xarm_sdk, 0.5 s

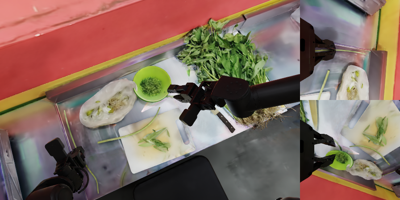R 482 -115 85, 45 31 -84, 69 47 54, 35. L 430 371 22, 46 6 -89, 13 -99 0, 4. Camera 266 94 970, 25 -12 -96, -40 -92 1
right.set_servo_cartesian([482.1, -114.8, 85.4, 147.0, -0.3, 124.5])
right.set_gripper_position(316)
left.set_servo_cartesian([430.2, 370.8, 21.7, 179.8, -27.5, 7.8])
left.set_gripper_position(35)

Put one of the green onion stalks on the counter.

right.set_servo_cartesian([486.2, -112.5, 77.4, 147.3, 0.1, 125.5])
left.set_servo_cartesian([429.0, 371.3, 18.1, 179.9, -27.3, 7.7])
left.set_gripper_position(199)
